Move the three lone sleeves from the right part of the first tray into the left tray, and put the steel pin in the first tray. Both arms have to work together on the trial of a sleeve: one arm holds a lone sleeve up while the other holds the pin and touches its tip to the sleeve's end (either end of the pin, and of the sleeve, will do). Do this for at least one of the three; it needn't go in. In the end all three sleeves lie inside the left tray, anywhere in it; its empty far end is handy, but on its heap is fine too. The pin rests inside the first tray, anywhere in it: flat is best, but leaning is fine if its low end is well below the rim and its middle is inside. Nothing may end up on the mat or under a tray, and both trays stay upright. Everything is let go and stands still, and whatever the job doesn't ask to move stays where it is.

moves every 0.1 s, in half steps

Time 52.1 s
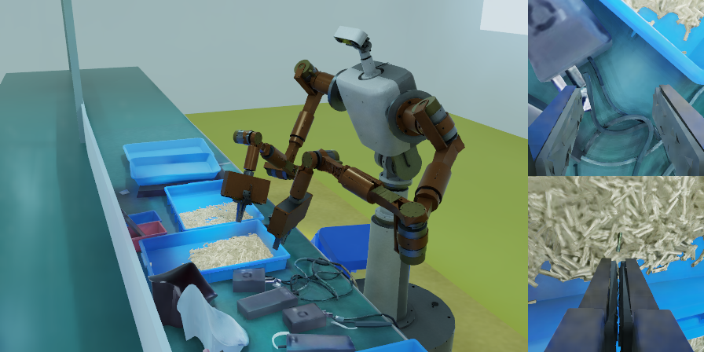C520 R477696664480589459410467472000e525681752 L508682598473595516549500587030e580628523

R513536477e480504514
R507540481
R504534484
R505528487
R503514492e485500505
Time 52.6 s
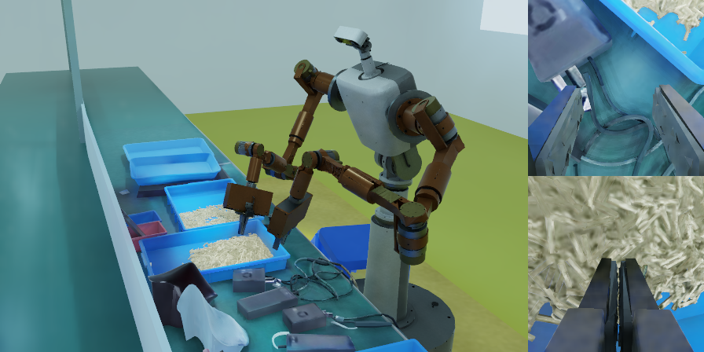C520 R478704659480589459410467472000e524682755 L508682598473595516549500587030e580628523

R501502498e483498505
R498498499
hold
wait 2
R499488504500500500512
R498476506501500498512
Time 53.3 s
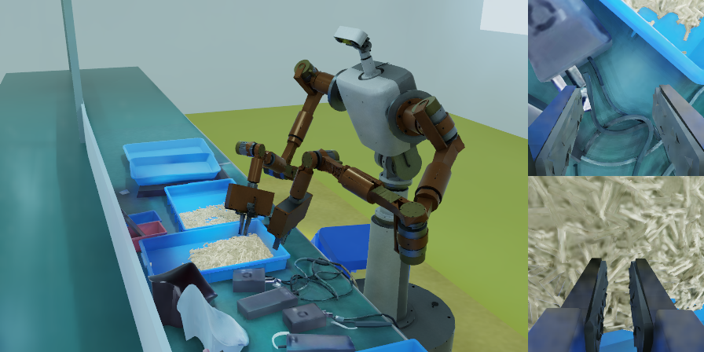C520 R479703659480589460410467472011e521682755 L508682598473595516549500587030e580628523

R493450514
R487432523
R466446547506494500500e438482507
R448466571515486499500e420482522
R428488591520482499500
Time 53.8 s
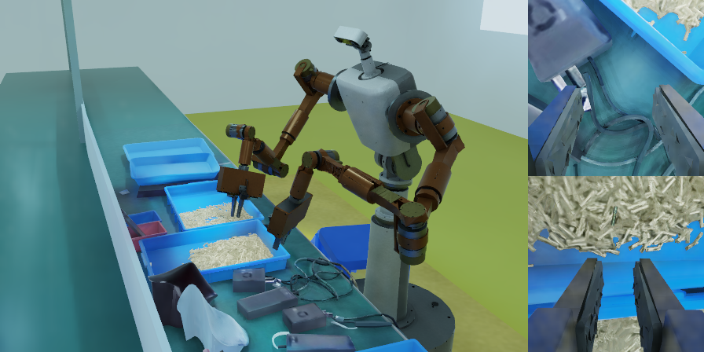C520 R471691671484592465412471463013e509678756 L508682598473595516549500587030e580628523

R425500598520480497500
R422504603520482497500
R422504601520482497500
R422504601520480497500
R424504602518480498500
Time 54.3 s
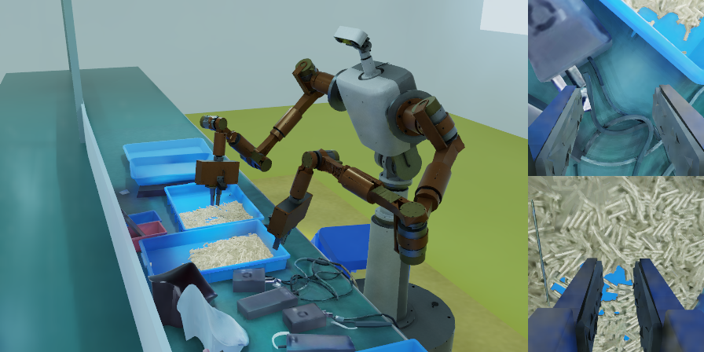C520 R451692698492598480421482442013e493675767 L508682598473595516549500587030e580628523

R427504601514482503500
R425504600512482507500e462498556
R437512583512486507500e472500547
R451518569511488504500
R468526548509492499500
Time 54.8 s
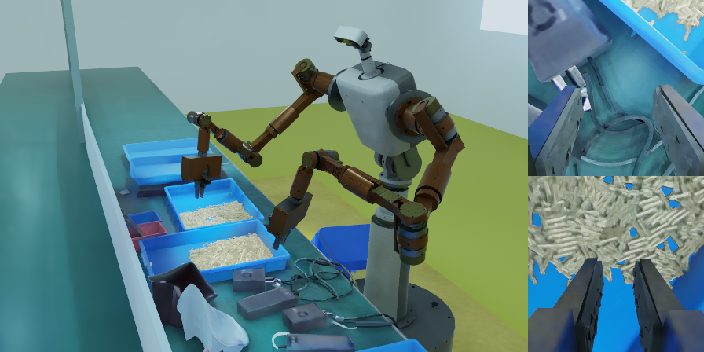C520 R435695720490599490430486430013e486674778 L508682598473595516549500587030e580628523

R479532533506498496500
R491538520507500494500
R494542515507500492500e508504495
R496536511507500492500e510504491
R498528506505500493500
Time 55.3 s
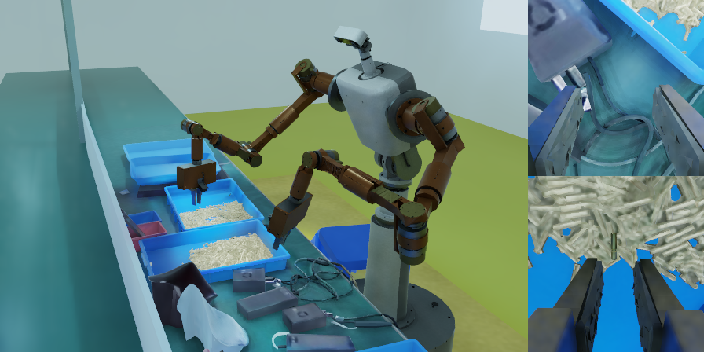C520 R432705725496600496430495429013e485675780 L508682598473595516549500587030e580628523

R499514502
R499504502
hold
hold
R501508498
R503516499503498499500
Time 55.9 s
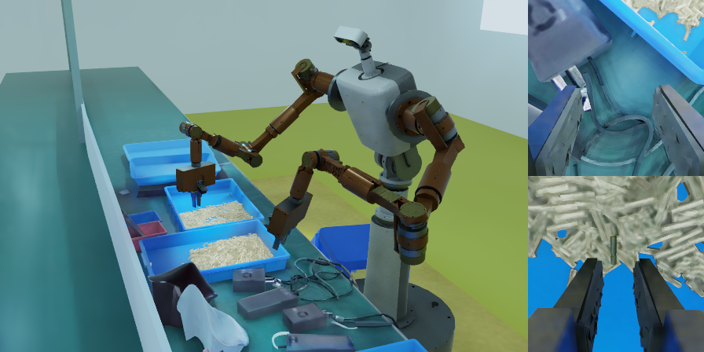C520 R432706725497600497430496429013e486675780 L508682598473595516549500587030e580628523

R503520499503498497500
R503520499504500495500
R501514498
R501510498e511502487
R500508500e511504487
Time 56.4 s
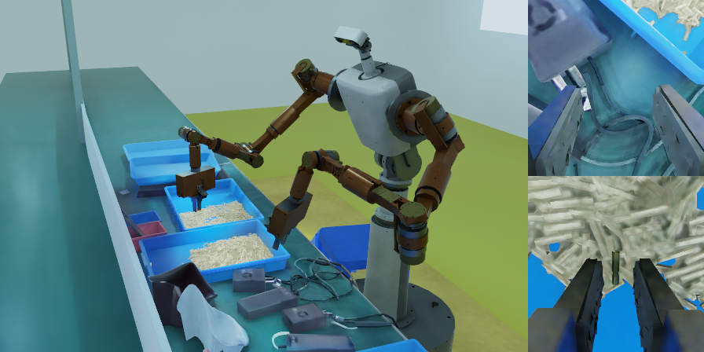C520 R433710725499600499430499428013e487675778 L508682598473595516549500587030e580628523

R501508498501500498500
R500506500
hold
hold
hold
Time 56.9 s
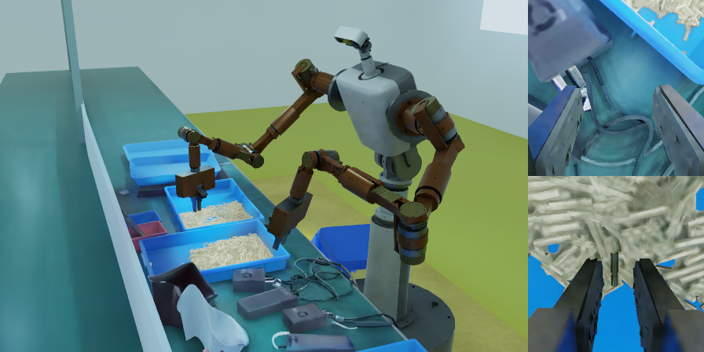C520 R433710725500600499430499428013e487675777 L508682598473595516549500587030e580628523

R500502500500500500495
R500502500500500500495
R502502501500500500495
R501502503502500501495
hold
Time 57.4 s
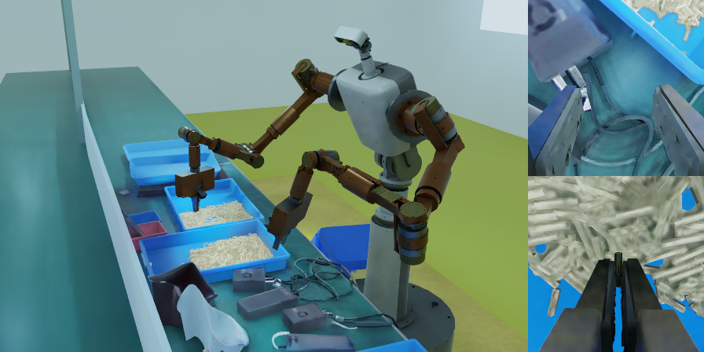C520 R432710724499600498430498428002e487675777 L508682598473595516549500587030e580628523

hold
hold
R501490503498500499508
R500478500497500503500
R500456500495500509500
R498438499492500510500
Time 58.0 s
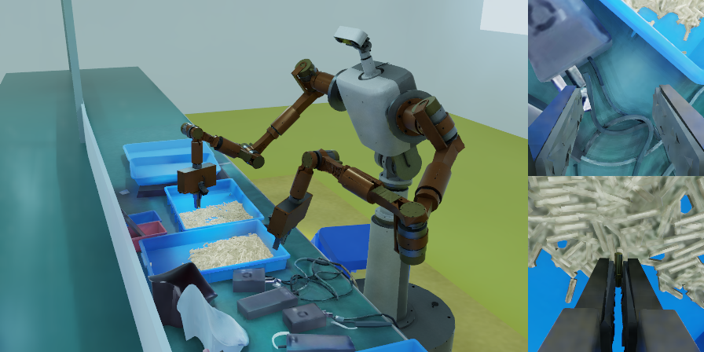C520 R433705724496600496431495428002e488676778 L508682598473595516549500587030e580628523

R498448499493500508500
R498462499493500506500
R500480500
R500494500e507502492
Re507502492
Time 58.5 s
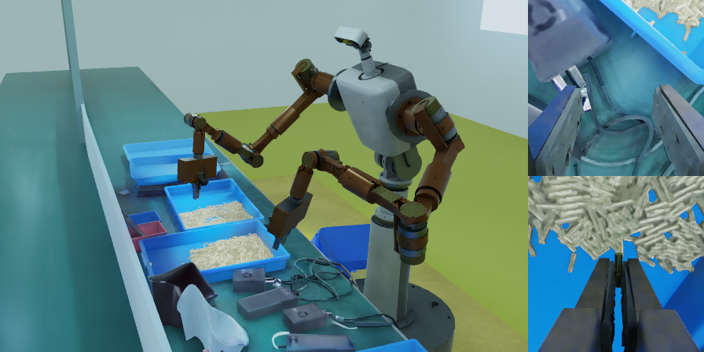C520 R432698724492599492431489429002e487675777 L508682598473595516549500587030e580628523

hold
hold
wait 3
R505492493497502501500
R511484487495506502500
R532484459492512499500
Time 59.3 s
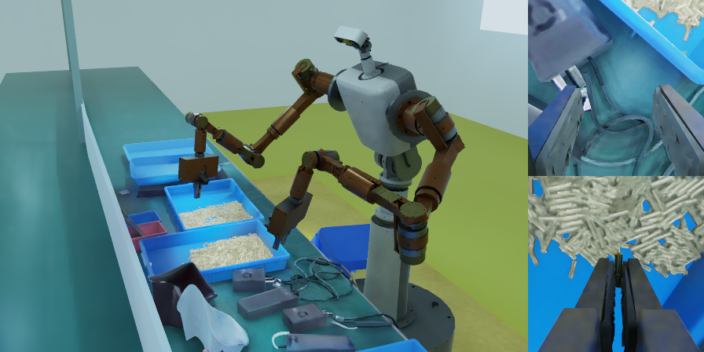C520 R434696722491599490428487431002e489675775 L508682598473595516549500587030e580628523

R550486433488516498500
R567488410484520498500
R578492397481524499500
R582492392478526501500
R582492392477526500500
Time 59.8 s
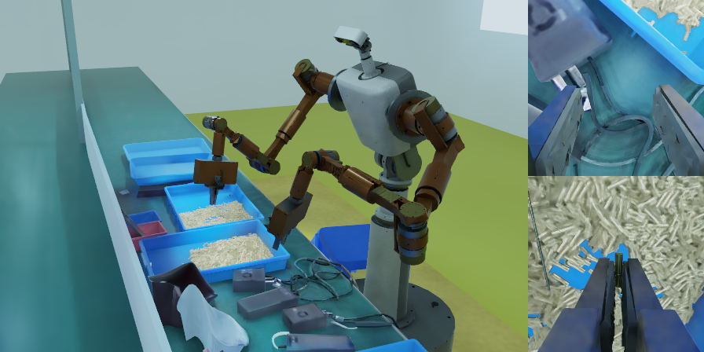C520 R452693697488596476415478452002e505678761 L508682598473595516549500587030e580628523

R582492392477526500500
R584492392479526499500
R580492397479524499500e559504473
R574492404481522499500e543506486
R552506428487516501500
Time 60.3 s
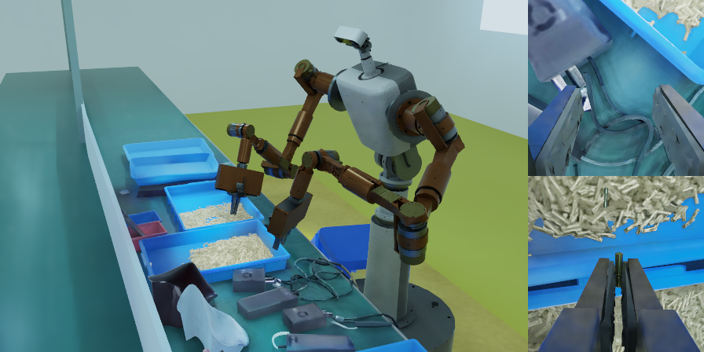C520 R472691671481590462407471477002e522680752 L508682598473595516549500587030e580628523

R537516445489512500500
R526528463496506499500e502508511
R519534471e483508517
R508538477
R508540477
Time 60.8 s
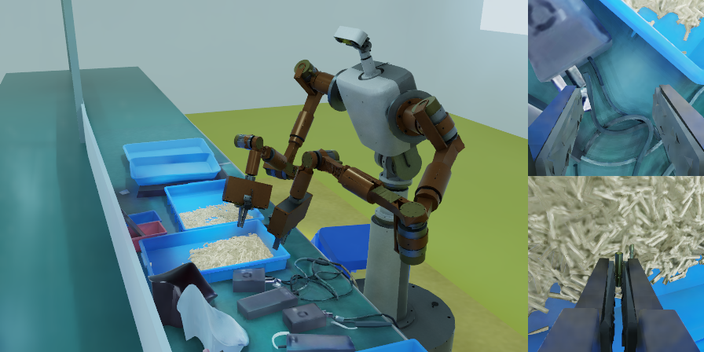C520 R477700662480590460406471482002e524681753 L508682598473595516549500587030e580628523

R507534481
R506530485e481506517
R503516492e477506515
R498504499
hold
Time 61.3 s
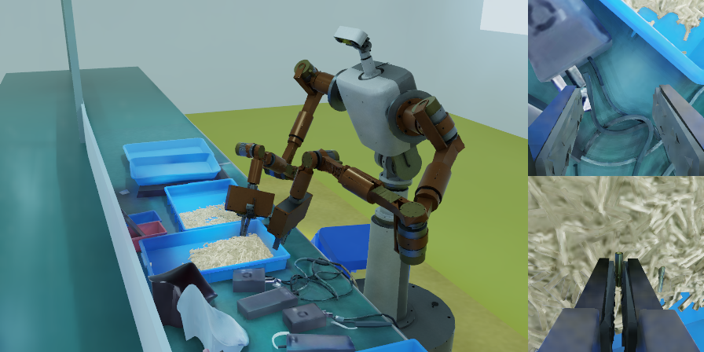C520 R479705659481590461406471481002e523682755 L508682598473595516549500587030e580628523

hold
hold
R500498500499500502514
R500498500499500502508
R499486504
R498474506e473494503
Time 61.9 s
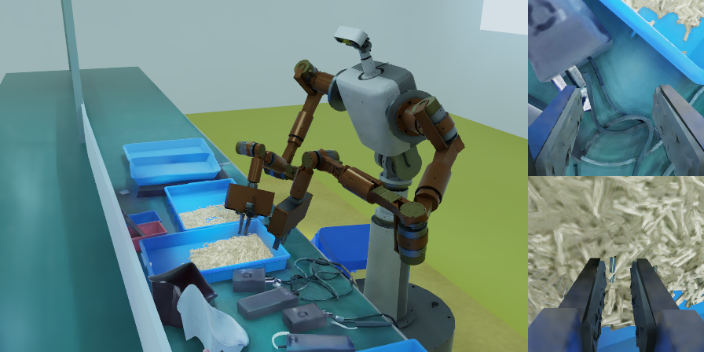C520 R479703660480589460406471482010e522682755 L508682598473595516549500587030e580628523

R494448517e463490501
R488430527
R482444560504506495500
R479468590510512491500
R473490614512514490500
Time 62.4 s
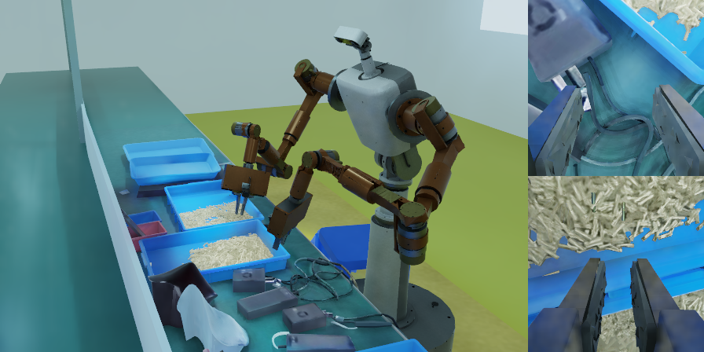C520 R475691675482592465404475485010e514680757 L508682598473595516549500587030e580628523

R472502624512514490500
R472506628514514490500
R473506626514516490500
R473506626512516490500
R472504628512514490500
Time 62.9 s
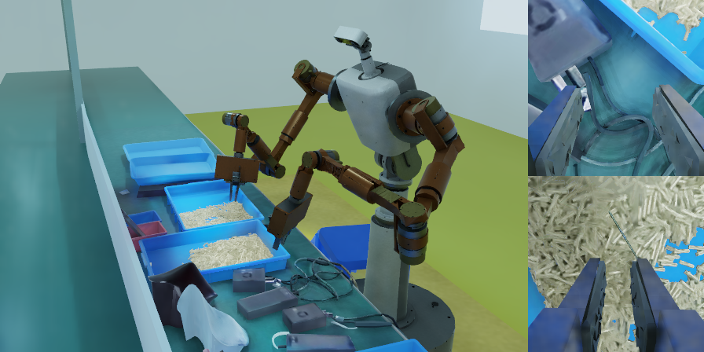C520 R468692708488597479401487497010e508684770 L508682598473595516549500587030e580628523

R472504628514514490500
R472506628514516490500
R472506628514516490500
R474506629512516490500
R475504625512514490500
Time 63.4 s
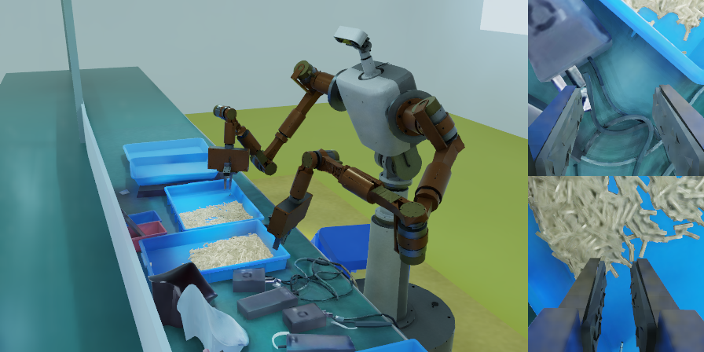C520 R461693741496600492401496509010e500686786 L508682598473595516549500587030e580628523

R474504623514514490500
R481514597512512492500
R491522578508508495500
R502534552505504498500
R508544535
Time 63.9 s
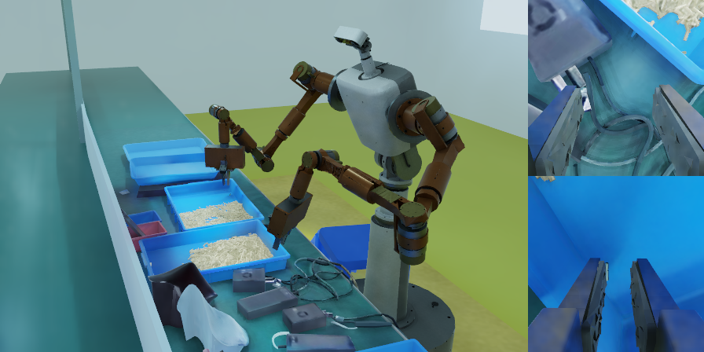C520 R459699762501600500401501517010e499687800 L508682598473595516549500587030e580628523

R511544521e529516543
R512538515e525514537
R507530509
R507526505
R505522504
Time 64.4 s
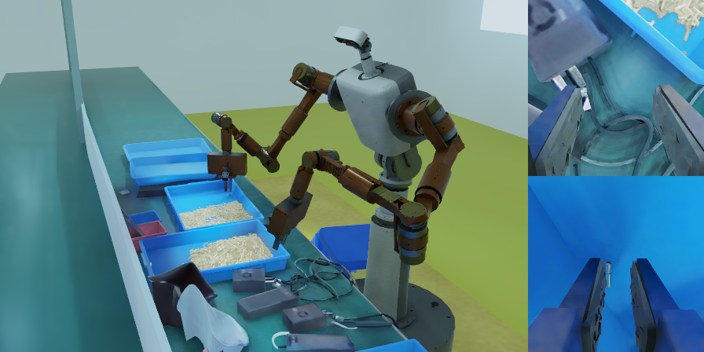C520 R460707765501600500401501517010e505690807 L508682598473595516549500587030e580628523

R504520501
R502510501
hold
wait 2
R503502499
R504504500
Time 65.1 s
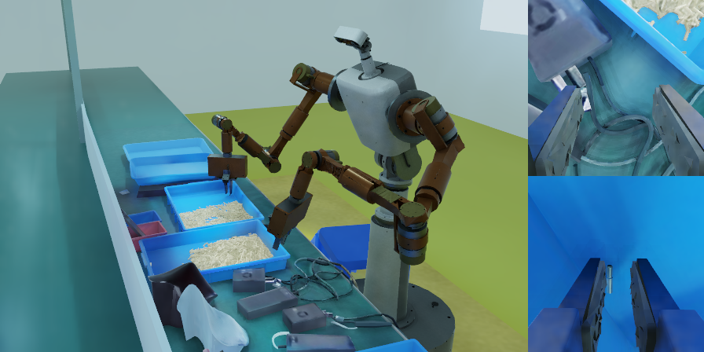C520 R461709766501600500401501517010e507691808 L508682598473595516549500587030e580628523

R502506501
R502508501
R502508501
R500508500
R500508500
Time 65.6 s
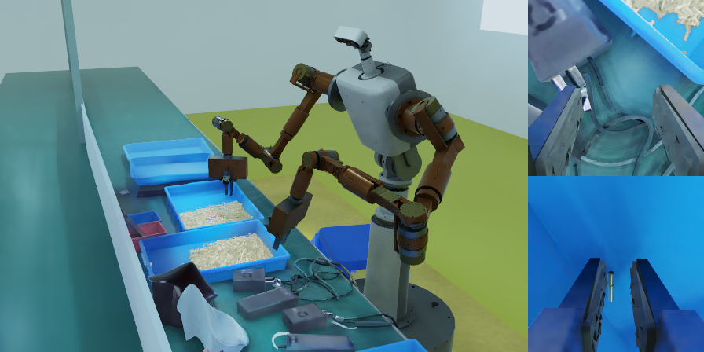C520 R461711765500600500401500517010e508692809 L508682598473595516549500587030e580628523

R500506500
hold
hold
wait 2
R501502503
R501504503
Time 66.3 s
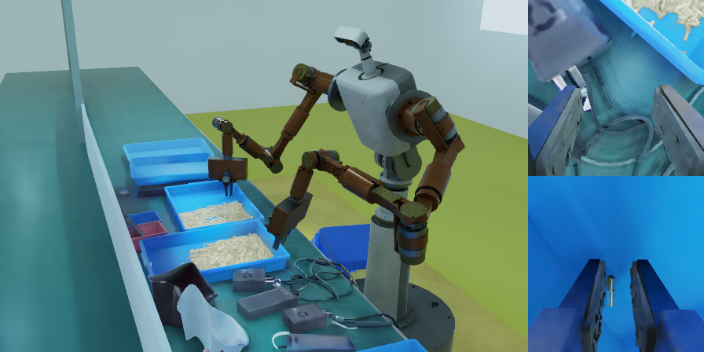C520 R461711765500600500401500517010e509692809 L508682598473595516549500587030e580628523

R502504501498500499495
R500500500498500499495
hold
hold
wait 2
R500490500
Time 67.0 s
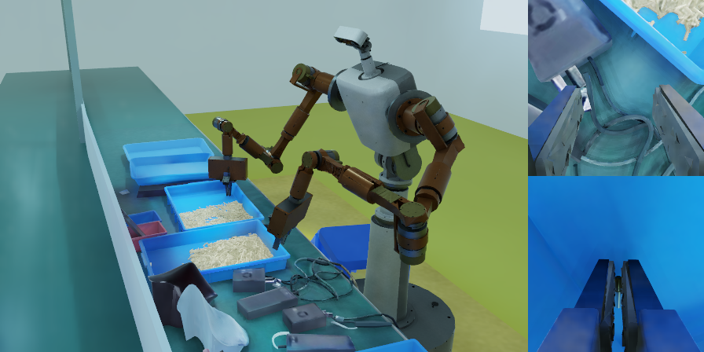C520 R461711766501600500401501517002e508692809 L508682598473595516549500587030e580628523

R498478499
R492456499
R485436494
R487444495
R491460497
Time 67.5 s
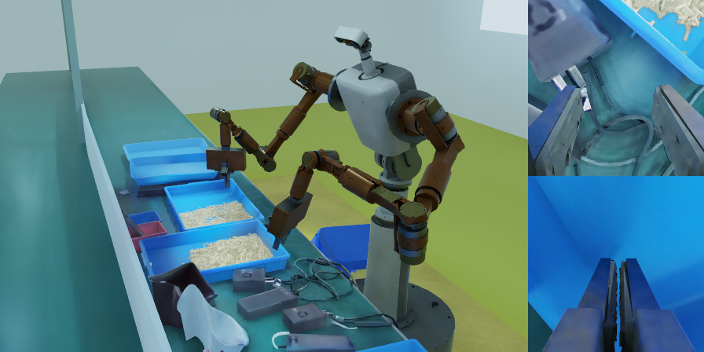C520 R460700764501600500401501516001e501688805 L508682598473595516549500587030e580628523

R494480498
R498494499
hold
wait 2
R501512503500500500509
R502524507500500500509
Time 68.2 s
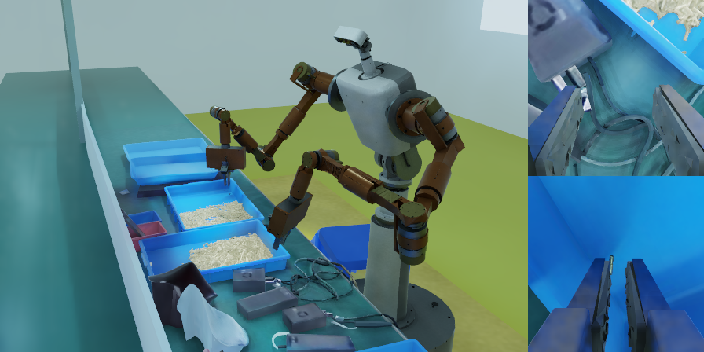C520 R459700765501600500401501517007e501688805 L508682598473595516549500587030e580628523

R504532512
R506534513
R506528507
R505522504
R504518501
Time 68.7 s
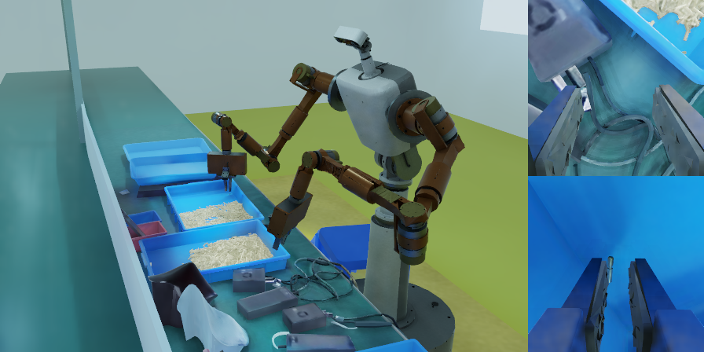C520 R460707767501600500401501517009e506690809 L508682598473595516549500587030e580628523

R504518501
R502510501
hold
hold
hold
R501502496
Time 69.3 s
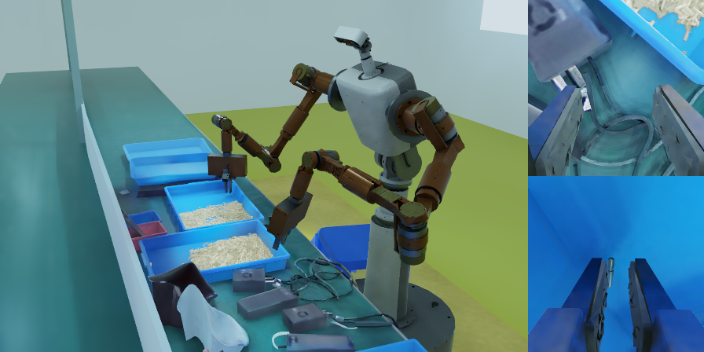C520 R460709767501600500401501517009e507691810 L508682598473595516549500587030e580628523

R503504492
R502506494
R501508498
R501508498
R500508500
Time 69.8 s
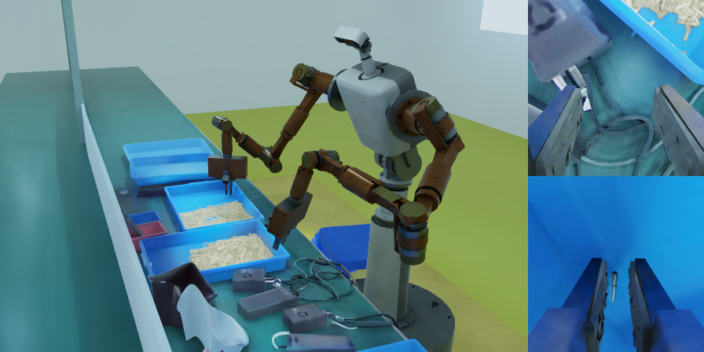C520 R461710766501600500401501517009e508691809 L508682598473595516549500587030e580628523

R497506501
R493502502
R491500501
R491500501
R491500501
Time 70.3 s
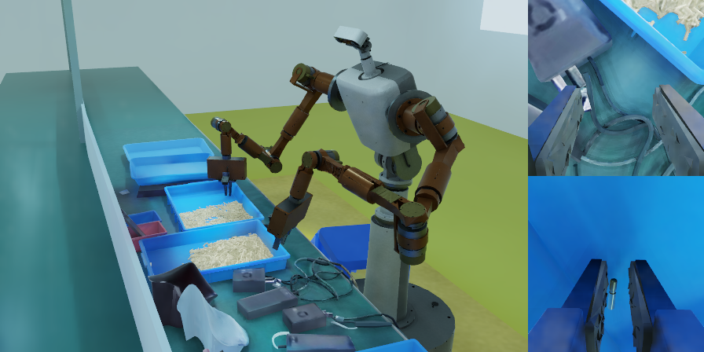C520 R460711766502600500401502517009e508691809 L508682598473595516549500587030e580628523

R493500502
R491500501
R491500501
R496500505
R501498509
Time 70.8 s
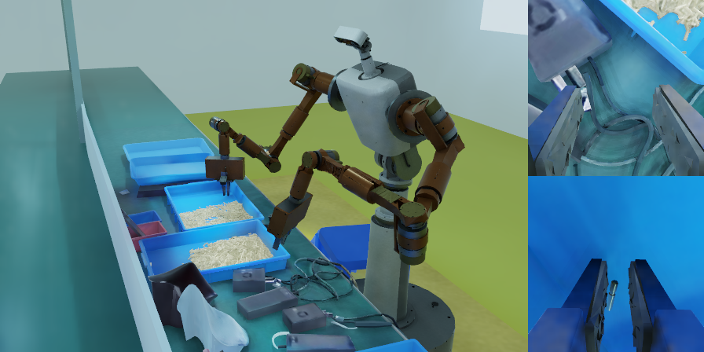C520 R458711766502600500401502517009e507691809 L508682598473595516549500587030e580628523

R504498512
R505498510
R502498505
hold
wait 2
R502496501500508500500
